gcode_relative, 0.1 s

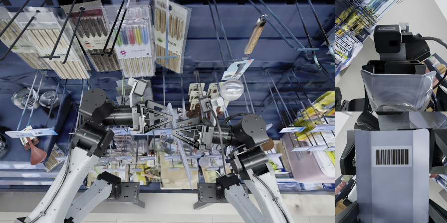R 117 -26 1224, 10 99 6, 65 -2 -76, 62. L 153 0 1243, 2 -100 2, -65 1 76, 94. Camera -102 -6 1707, 49 1 -87, 1 -100 -1

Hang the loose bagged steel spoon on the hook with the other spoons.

T1 G91 G1 X0.0 Y0.0 Z0.0 A0.0 B0.0 C0.0 S57.4
T2 G91 G1 X-0.4 Y-2.5 Z0.1 A-0.1 B0.2 C-0.3 S92.9
